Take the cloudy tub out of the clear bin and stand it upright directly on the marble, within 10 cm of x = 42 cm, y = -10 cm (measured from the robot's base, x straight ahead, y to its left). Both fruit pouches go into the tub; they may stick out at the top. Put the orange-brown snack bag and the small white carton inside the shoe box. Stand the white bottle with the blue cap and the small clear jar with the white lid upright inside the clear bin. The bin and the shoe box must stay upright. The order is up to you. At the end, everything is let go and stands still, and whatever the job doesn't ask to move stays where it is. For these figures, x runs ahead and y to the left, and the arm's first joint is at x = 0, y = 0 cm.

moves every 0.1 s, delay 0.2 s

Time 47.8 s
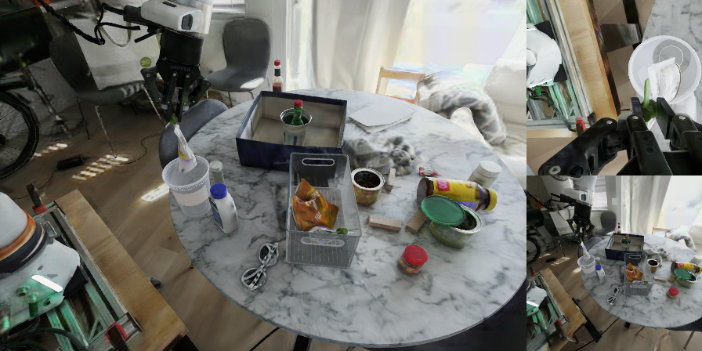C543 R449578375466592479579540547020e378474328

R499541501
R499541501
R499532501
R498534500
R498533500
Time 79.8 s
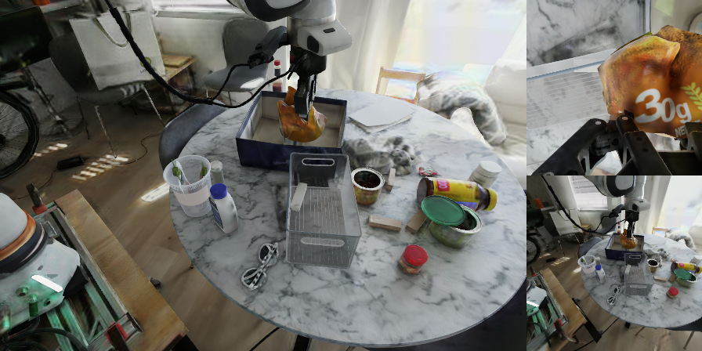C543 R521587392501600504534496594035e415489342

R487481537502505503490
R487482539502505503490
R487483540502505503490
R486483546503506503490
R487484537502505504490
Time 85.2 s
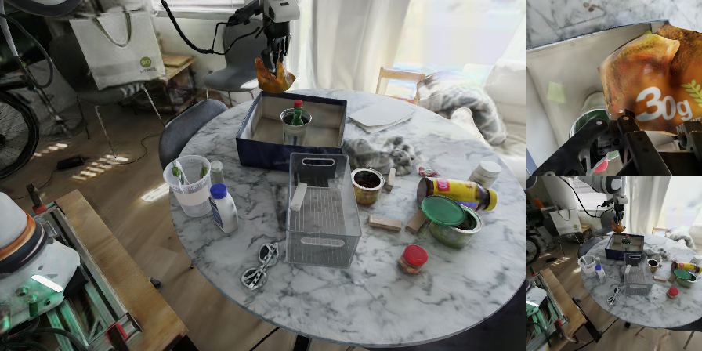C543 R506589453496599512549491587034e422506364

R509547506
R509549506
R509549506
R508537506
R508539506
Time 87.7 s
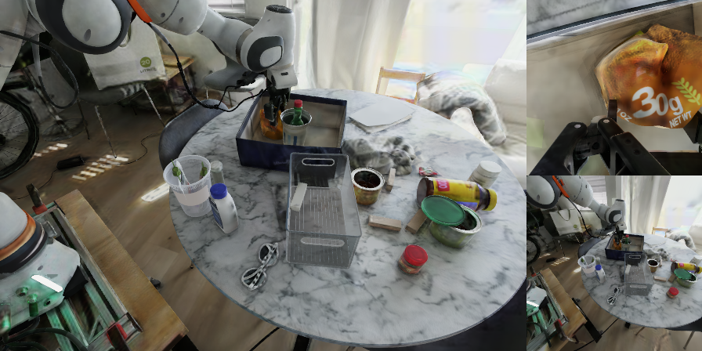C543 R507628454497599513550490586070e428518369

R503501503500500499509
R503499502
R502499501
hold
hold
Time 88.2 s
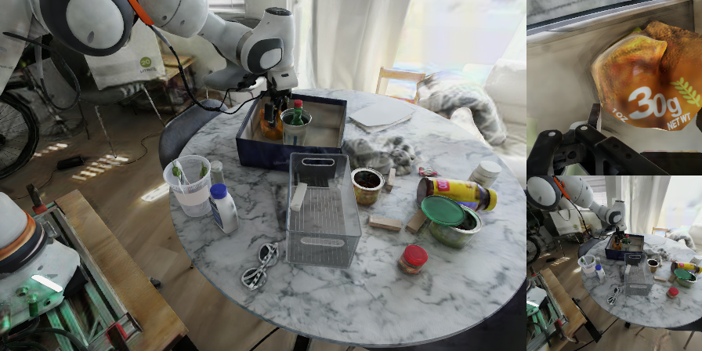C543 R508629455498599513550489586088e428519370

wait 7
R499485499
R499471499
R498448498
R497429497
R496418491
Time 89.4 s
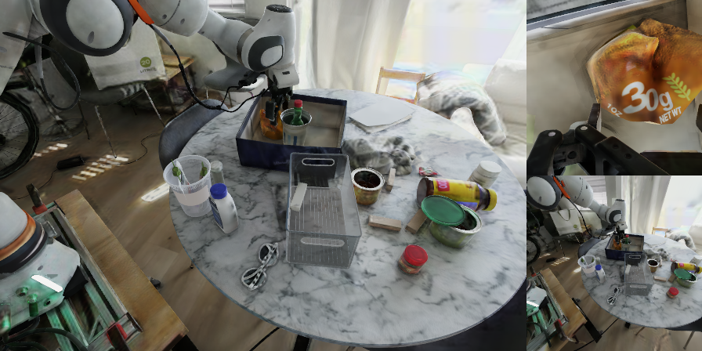C543 R509622455499599514549489586088e427516368

R496415485
R498434472499502503500
R500454461499502504500
R502472453500503504500
R499487462500501504500
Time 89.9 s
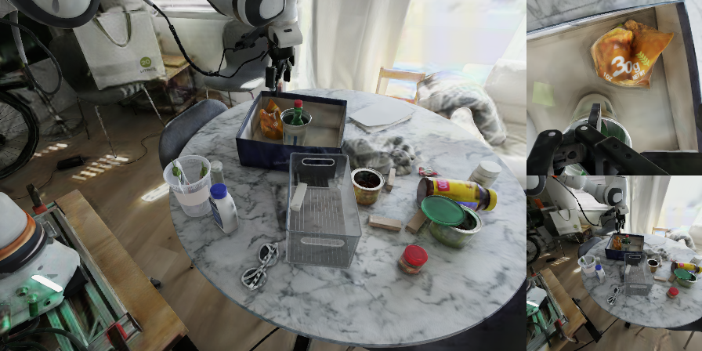C543 R511596450499599513551490586088e424507364

R497494459500501504494
R495497456500500504494
R495497451500500504495
R494497458500500503500
R494496456500500503500
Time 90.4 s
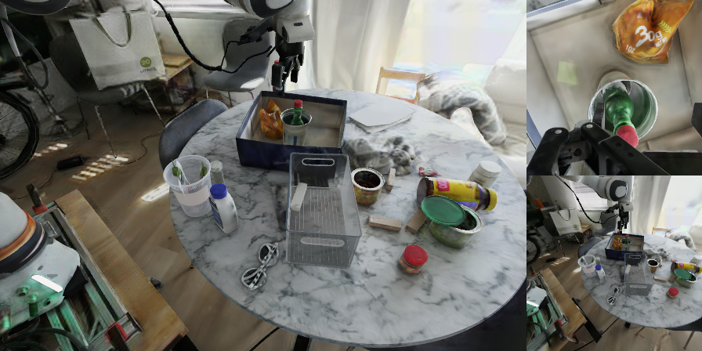C543 R515594437496599512553492584082e423503358

R494496455500501503500
R495497451501501504500
R494497459501500503500
R494498458501500503494
R494500456501500503494
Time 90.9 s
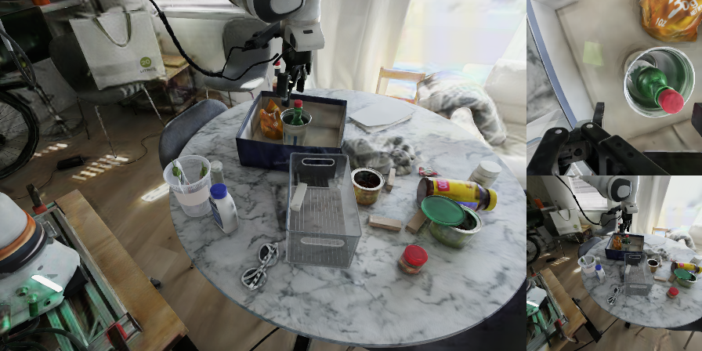C543 R518594420494599512556494583081e422498352

R494501453501501503495
R493500461501500503500
R494502460501500503500
R494504459501500503500
R495506454501501503500
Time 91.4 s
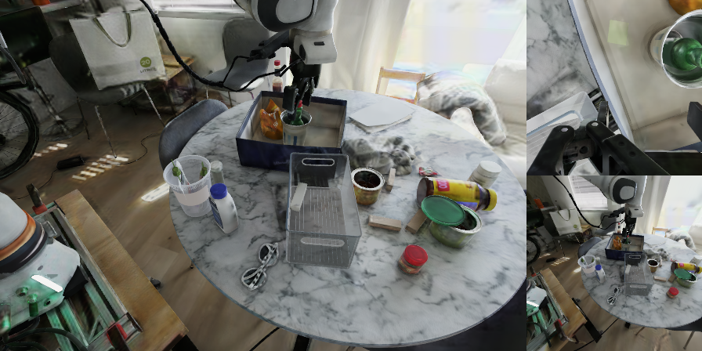C543 R520596406491599511557496582075e422496347

R494505463
R495505462501501503494
R495506461501500503494
R496507457501500503500
R495505464
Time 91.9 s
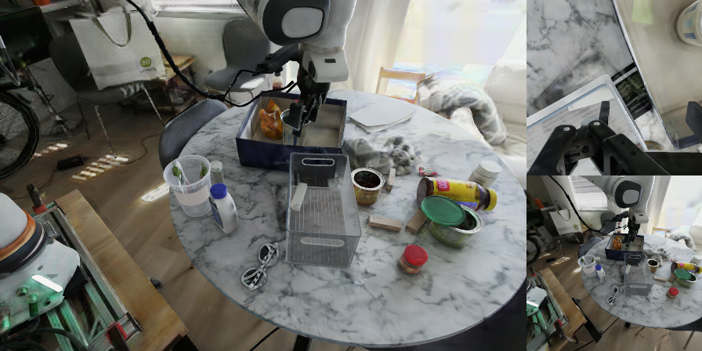C543 R522599392489599511559498581069e423495343

R495505463502501502500
R495505466502501502500
R495505467
R495505470501500502500
R494503477
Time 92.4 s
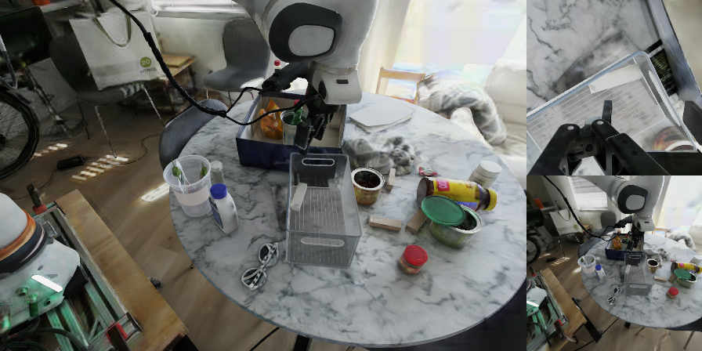C543 R525602378487599511561499579069e424495340

R494502482502500502496
R493502486
R493502487
R493502488
R493502489
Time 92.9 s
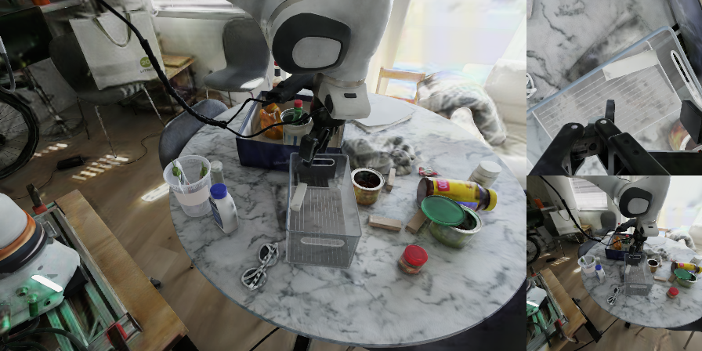C543 R526604370486598511562500579065e425495338

R493502490
R494502490501499502500
R494502492
R494502494
R494501496
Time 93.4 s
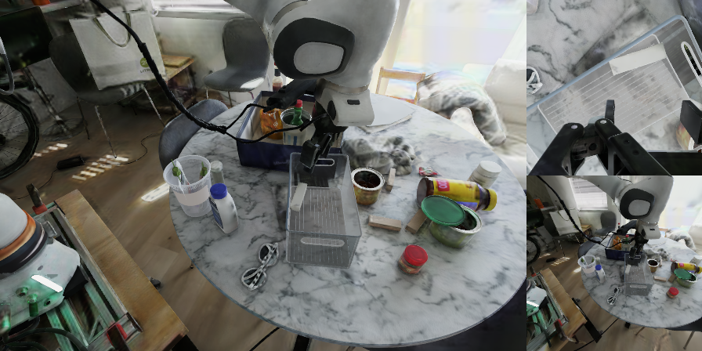C543 R526604367486598511562500578065e425495337

R494501498
R494501498
R494501499
R495500499
R496499500
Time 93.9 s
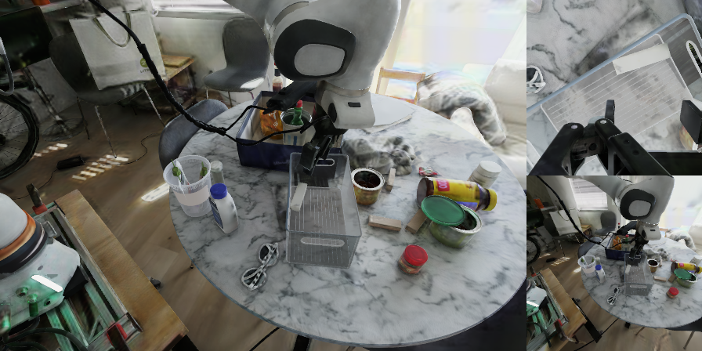C543 R525605366485598511561501579065e425495337

R497498501
R498497501
R498497501
R498497501
R499498501
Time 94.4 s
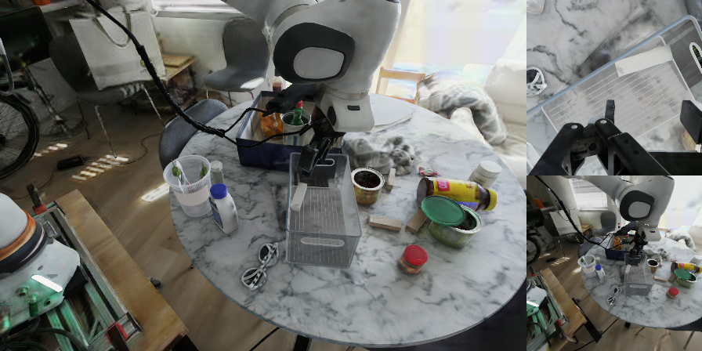C543 R524605366484598511561501579065e425495336

hold
hold
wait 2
R500513500
R500525500
R501539500
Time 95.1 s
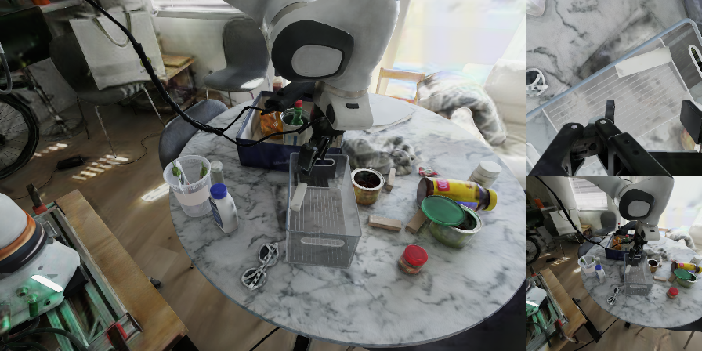C543 R524605366484598512561500579065e425495336

R505549500
R507548501
R508550501
R508550501
R508545501
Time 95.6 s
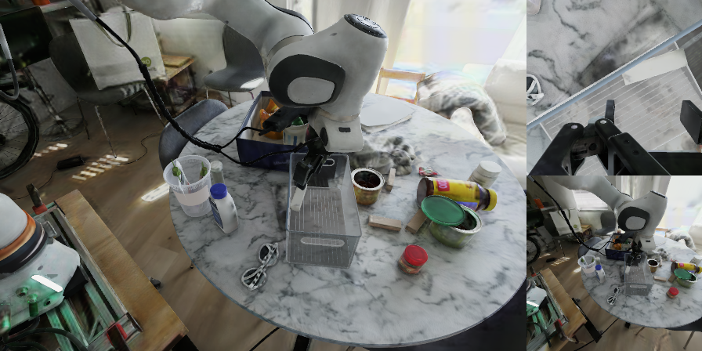C543 R522618366483598511561502579065e428498337

R507543502
R507539502501500499500
R507531503
R507528503502500499500
R507524504502500499500
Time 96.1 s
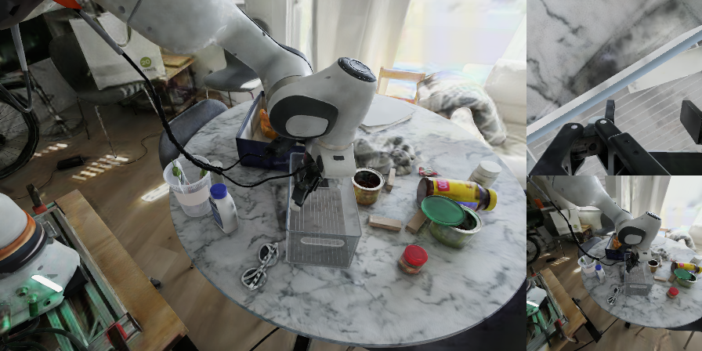C543 R521633366482598512562502579065e433504338

R507522504502500500500
R508518503
R508516505
R509515506
R508515508
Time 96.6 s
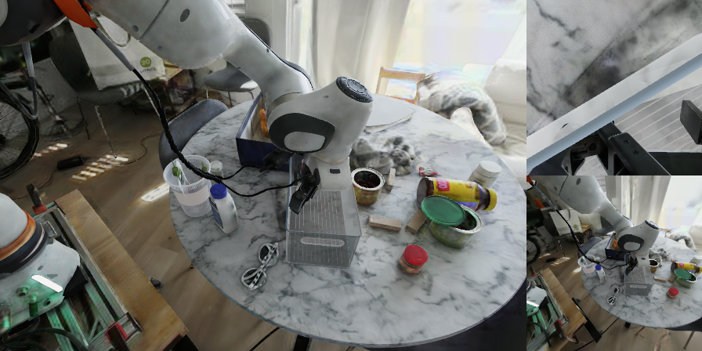C543 R520638366480597513562502578065e435506338

R508514508
R508512509
R508511510
R509509509
R509508507
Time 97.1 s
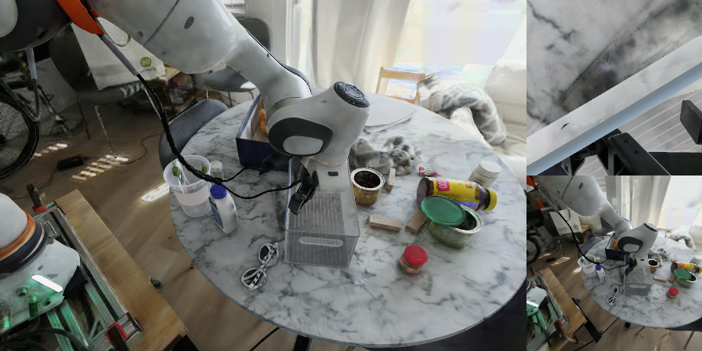C543 R519640368480597514562501579065e436507339

R510508506
R510508505
R510508505
R510508505
R509507504
R507506503
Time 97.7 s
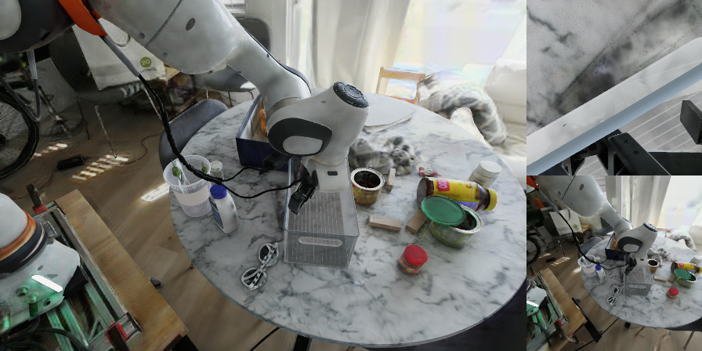C543 R520641369481597514562501579065e436508339

R505503501
R503500499
R501499498
R500498497
R499498498
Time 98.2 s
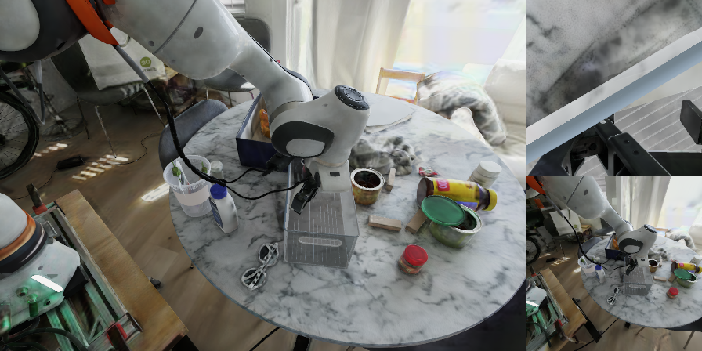C543 R522643370482597514561500579065e438510340

R498499499
R498499499
R497499500
R498499499
R498498499
R498499499
R498498502
R498498506
R499498505
R500498504
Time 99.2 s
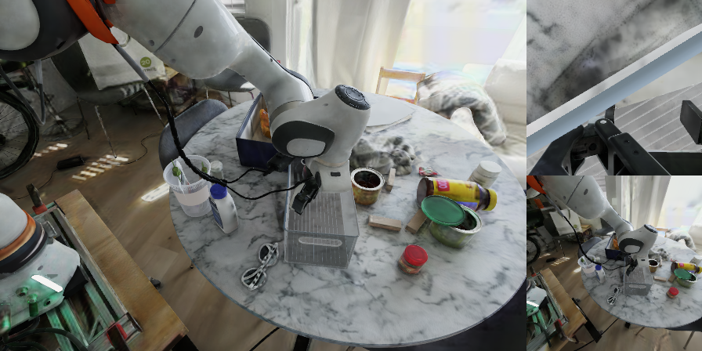C543 R522643370482597514562500579065e438510340

R504498501499500499500
R507498500499500498500
R511498499498500496500
R514499499497500495500
R516499500497501494500
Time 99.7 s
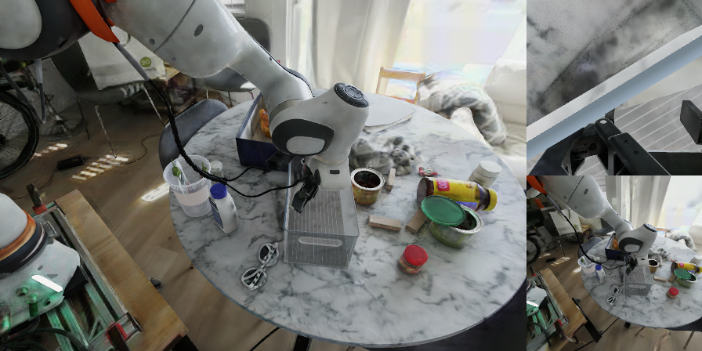C543 R523642371484598513562500578065e437510341

R517499500496501494500
R518500500496502494500
R518501500495502493500
R517502500496501494500
R516503500496501494500
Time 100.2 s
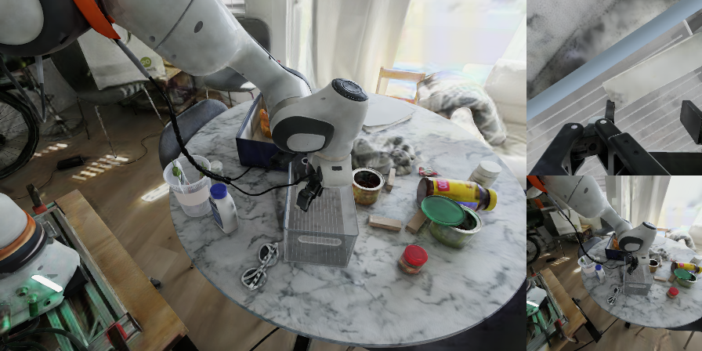C543 R528641371490599511565498576065e437510342

R514503500496501495500
R512504499497500496500
R509505495497500498500
R506505491498499500500
R499506488500500504505
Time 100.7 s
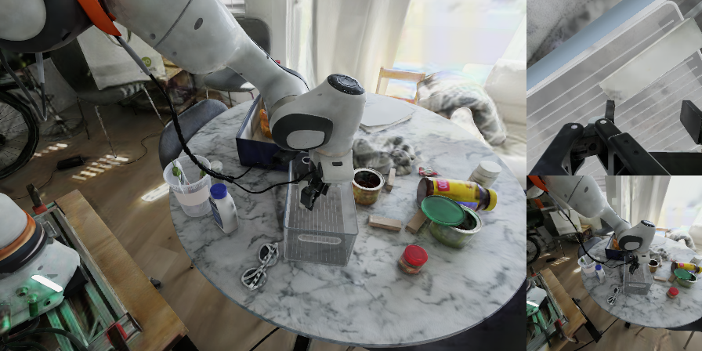C543 R530641371494599509567497575065e437510343

R493507488502500507505
R492506490503500508500
R491505496505500508505
R491504502507499508505
R491503505508499507500
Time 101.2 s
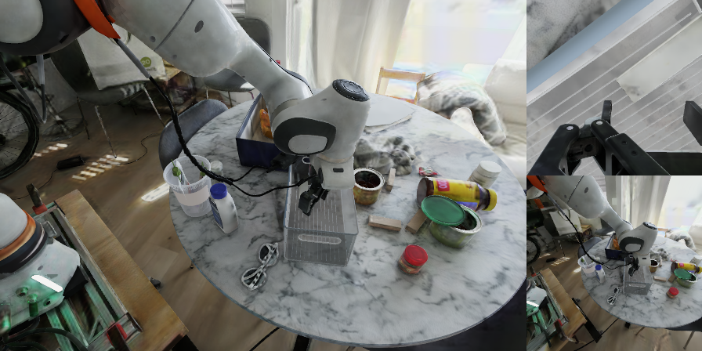C543 R527642367488599510569501573073e437510342

R492503506508499507500
R493503505507499506500
R493503505507499505500
R493503506507499505500
R495503505505499504500
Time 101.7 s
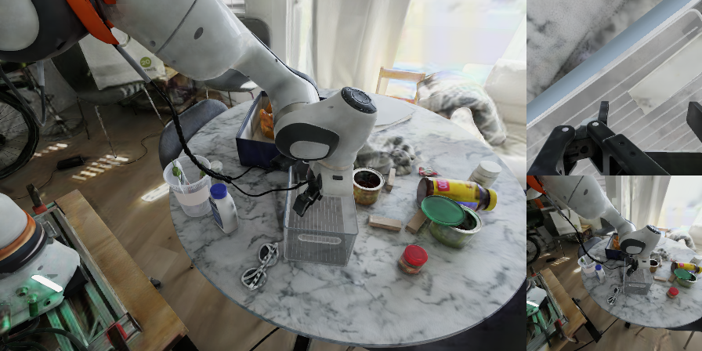C543 R523642368481597517570501571075e438511340

R497502504504498503500
R499502504503498502500
R500502504503498501500
R501502503503498501500
R501502502503498501500
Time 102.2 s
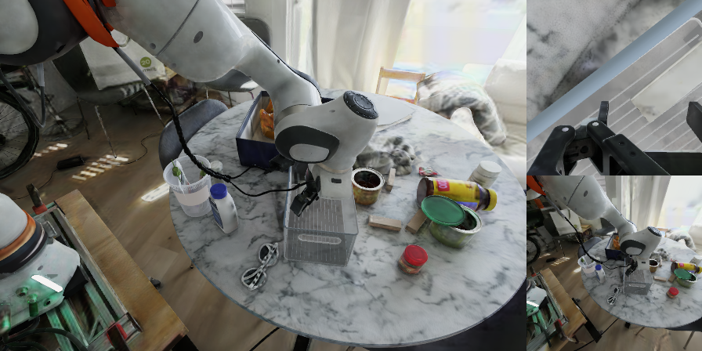C543 R522643368480596518571501571075e439511338

R501501501503498501500
R502501501
hold
hold
hold
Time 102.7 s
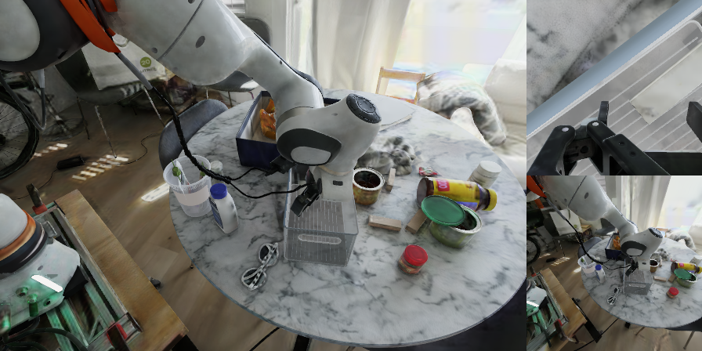C543 R523643368479596521570500572075e439512337

hold
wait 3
R499500504499502500500
R499500509499504500500
R500500514499504500500
R501500518499504500500
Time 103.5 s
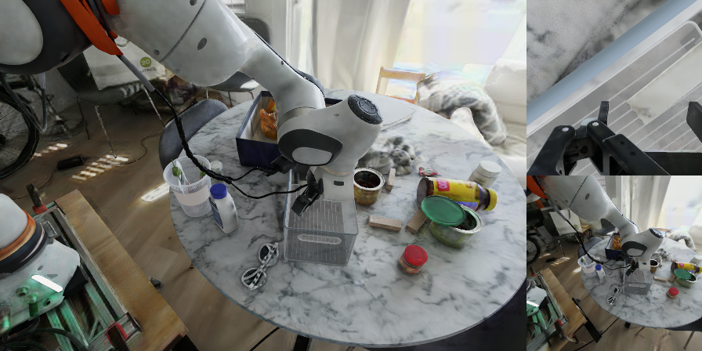C543 R523643370479595521570500572075e439512338

R502500514498504499500
R503501508498504498500
R507501502496505496500
R510502498494506494500
R514501495491508491500
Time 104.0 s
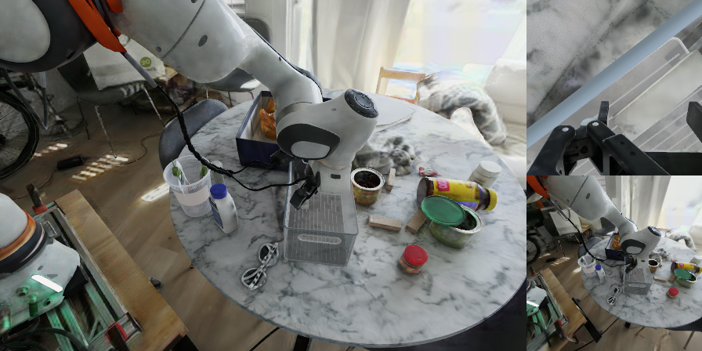C543 R523642374480596522572499570075e439512340

R514501492489508489500
R509501492490506491500
R506500491489506491489
R506498489489506491489
R506496487488507491492
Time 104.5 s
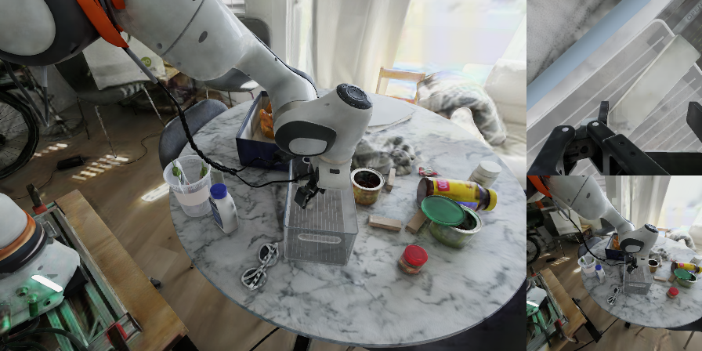C543 R528643374489598516576498564067e438512343

R505496487488507490494
R503495486488507490494
R501495489490505492500
R498495489492504493500
R498494490493504494500
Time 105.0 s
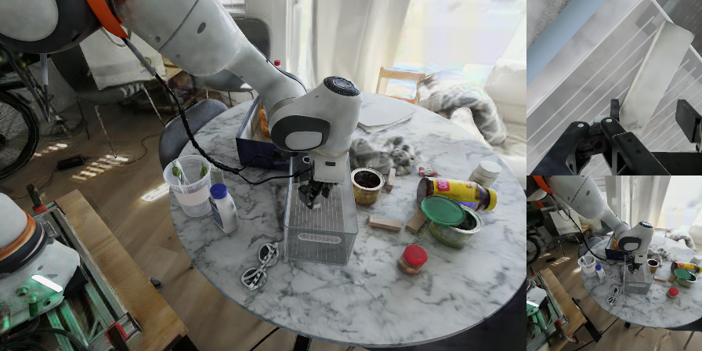C543 R531643372498600506580498559057e436512347

R498494490494503495500
R497494491495502496500
R496494492496501497500
R496494493497501497500
R496494493497501497500
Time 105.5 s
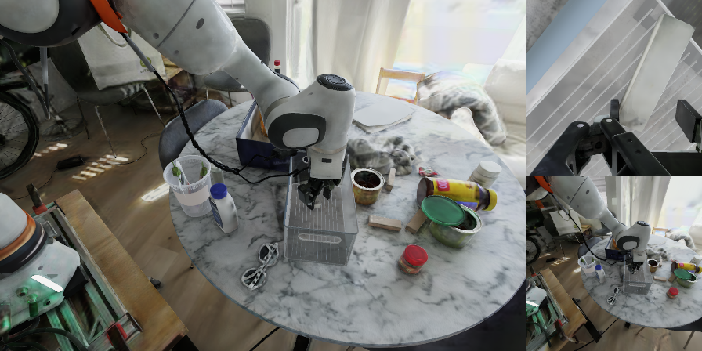C543 R532643371500600503581498558057e435511349

R495495494497501498500
R495496497
R497498499
hold
hold
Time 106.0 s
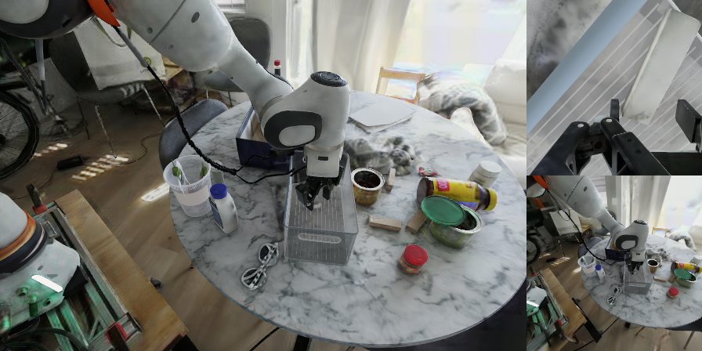C543 R531641370502600500582498557057e434509349

R501501499
R502501499
R502501500
R502501501
R501501501
R501501501
R501501501
R501501501
R498501503503502502500
R495501506505504505500
R492501509506507508500
R490500511508508510500
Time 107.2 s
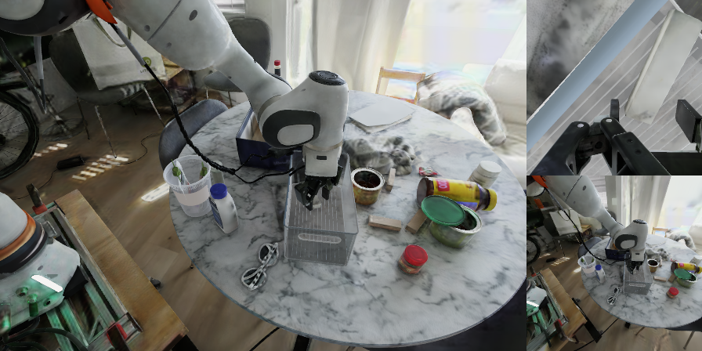C543 R530641369502600500582498557057e434509349

R494499511507506508489
R498499509505504506489
R499500508504503504492
R499501508504502503500
R499502508504502503500
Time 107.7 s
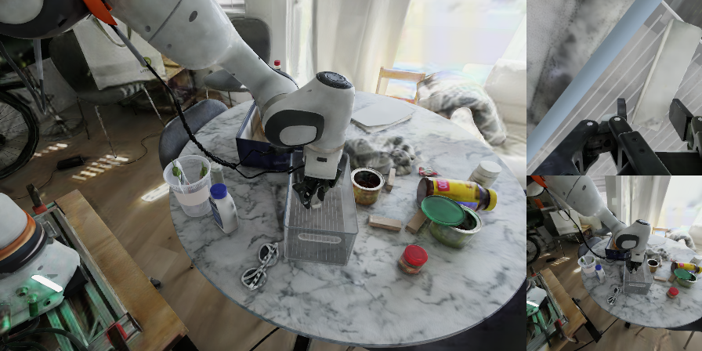C543 R528641370496600503585501552046e434509347

R499502508504502503500
R501501505503501502500
R502501503
R502501502
hold
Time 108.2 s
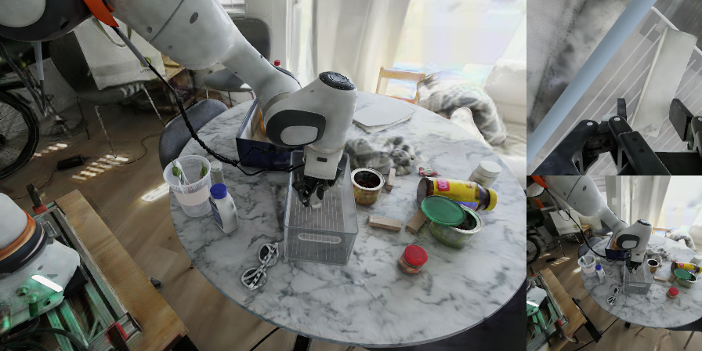C543 R528641372494600506586502550046e435509347

R500501501500499500460
R499500500500499500460
R499500499500499500460
R499499499500500500467
R499499499500500500477
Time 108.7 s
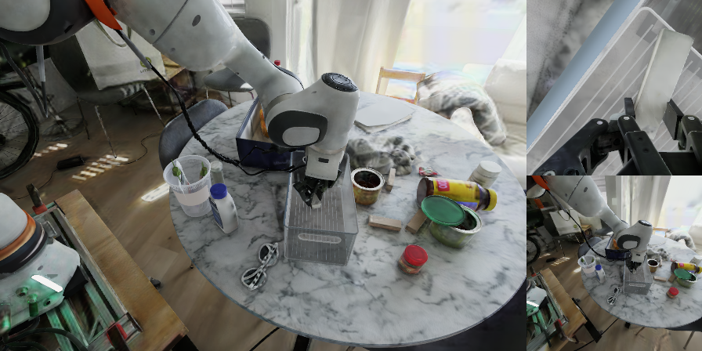C543 R528642372494600507586502551023e435510347

R499499499500500500478
R499499499500500500478
R499499499500500500478
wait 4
R500486497
R500473496
R500457495
R500446494
R499433494
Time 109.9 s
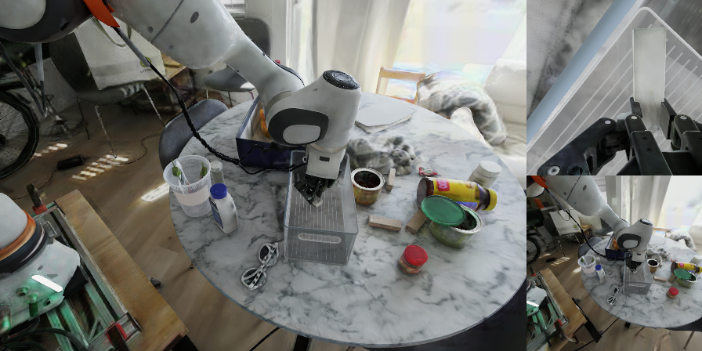C543 R529635372494599508586501551022e433506346

R497424495
R496419496
R495417497497500500490
R492428504496495499490
R489441512495492498490
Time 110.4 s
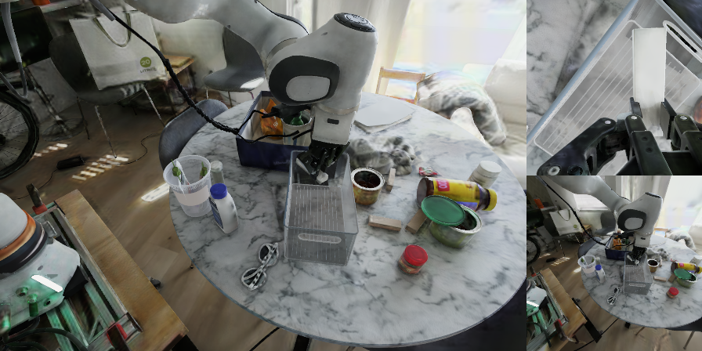C543 R528607373493599511585500552022e425497343

R486461519494485497490
R485476524494479496490
R484487527495474496490
R482493529495473495490
R481495529495472495490
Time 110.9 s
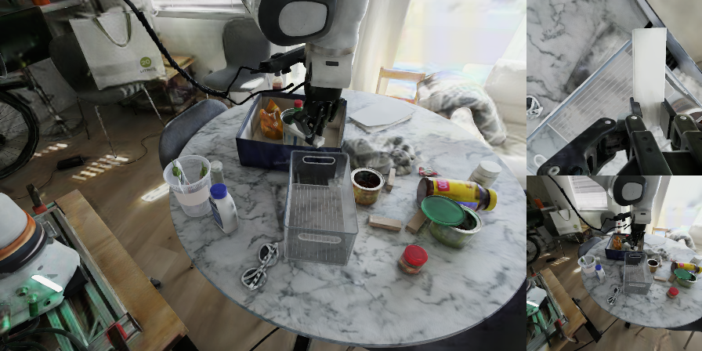C543 R524593381494600507574499567022e418491343

R479494530495472495490
R480493531496472494490
R480493531496472494490
R481494530496472493490
R482494530497472493490
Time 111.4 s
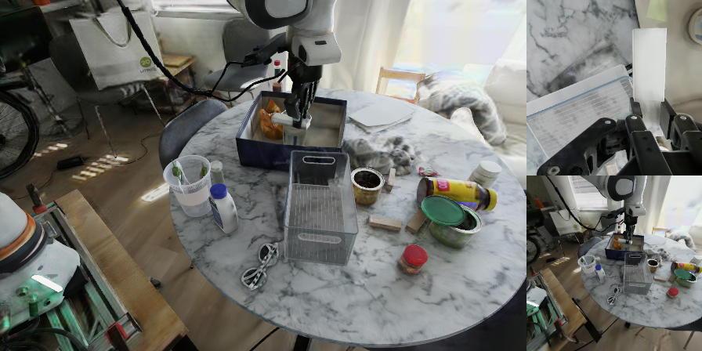C543 R516591396495600503543499590022e415490346

R483495531497471493490
R483496531497471492490
R484497532497471492490
R483498533497472492490
R484498533497472492490
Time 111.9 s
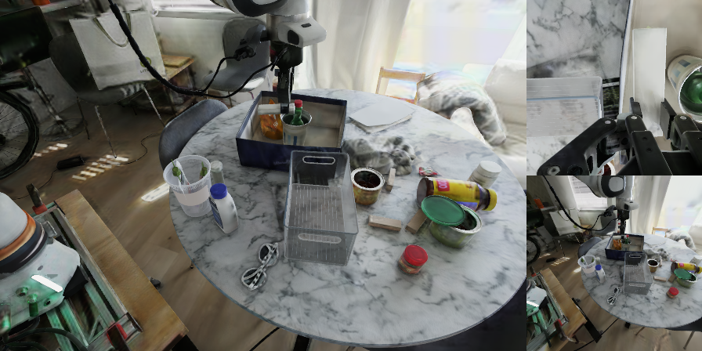C543 R509589410499600501507499600022e412488348

R486499530498473493490
R491499521498480493490
R493501516498481493490
R495502513498481493490
R496503512498482494490
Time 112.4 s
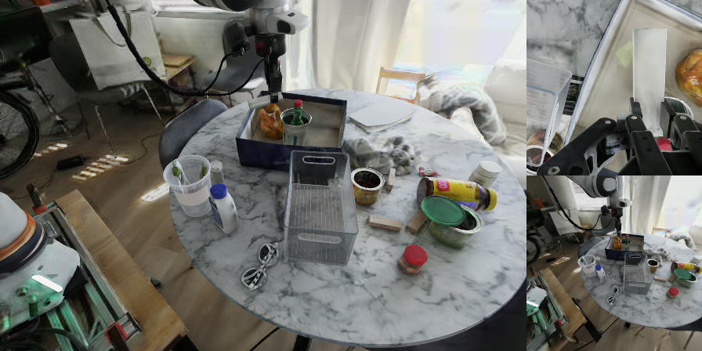C543 R503589421503600500478501598022e410488350

R497504511499487494490
R499506508499492495490
R500507507499495495490
R501508506499496495490
R501509507499497495490
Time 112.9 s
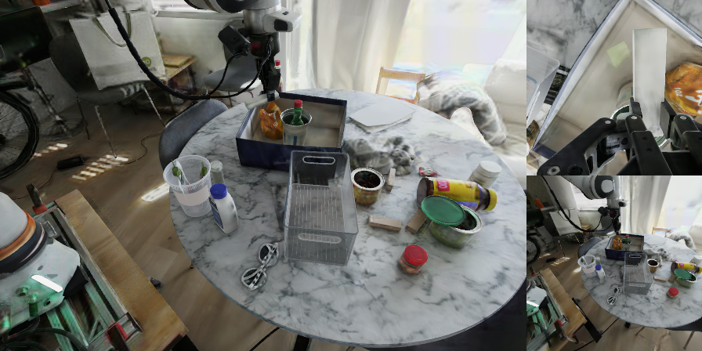C543 R501591424504600500466501594022e409488351

R501510507499497495490
R503509506499498495490
R504507505499498496490
R505505504499499496490
R506503503500499496490
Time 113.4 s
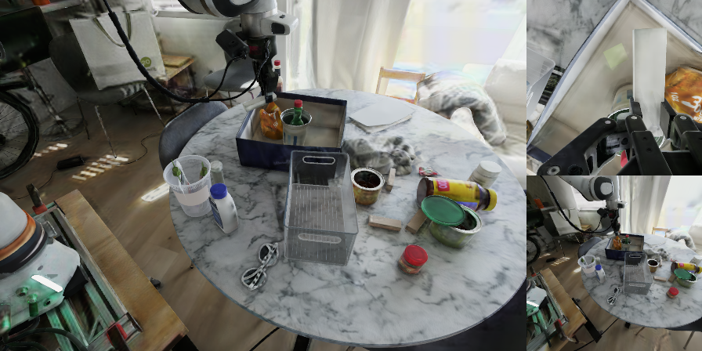C543 R499593426504600500464502593022e409488352

R506503503500499496490
R506503504500499496490
R504503503499499496490
R502503502
hold
